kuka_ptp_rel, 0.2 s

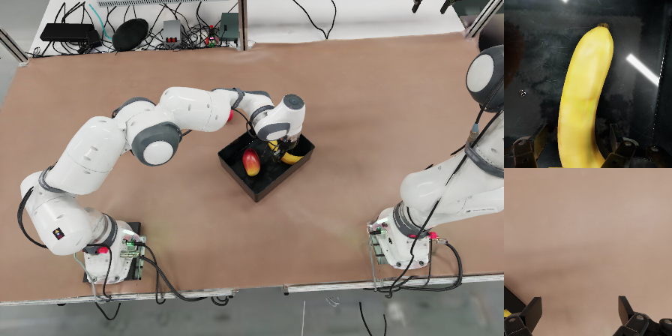R joints -7 6 0 -82 2 87 -2, 579 -588 472, -5 2 -100, -6 -100 -2, 84. L joints -53 56 -17 -74 16 129 -114, 320 -139 15, -1 1 -100, 68 -73 -2, 69. Camera -249 9 1076, 44 -1 -90, -4 -100 -1

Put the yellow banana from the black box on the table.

R: GRIP(83.7)
L: PTP_REL {A1 0.17, A2 0.00, A3 -0.24, A4 -0.09, A5 0.27, A6 0.00, A7 -0.15}
L: GRIP(68.2)
